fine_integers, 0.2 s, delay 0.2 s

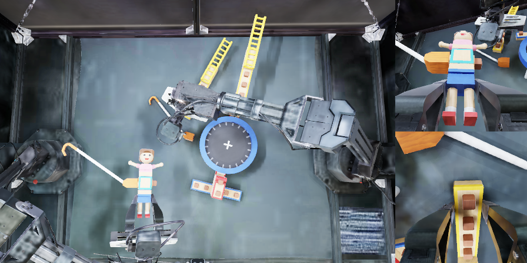R 166 25 17, 0 -2 -100, 49 87 -1, 31. L -94 132 190, 89 11 -43, 0 -97 -25, 30. Camera 0 -7 853, 11 1 -99, 0 -100 -1
16625,2537,1731,7889,30314,-238,3064,-9447,13155,18980,-24861,1972,-15356,2989

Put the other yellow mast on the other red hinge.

15527,3879,12388,6228,30340,771,0,-9453,13153,18978,-24869,1971,-15352,0
